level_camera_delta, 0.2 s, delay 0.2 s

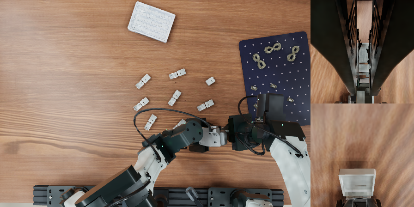R 210 869 -86, -43 90 -6, 10 -1 -99, 10. L 182 880 -88, 82 56 8, 10 -1 -99, 15. Camera 894, -1 100 0, 100 1 0

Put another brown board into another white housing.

R503500503501501498496 L500500500500500500491
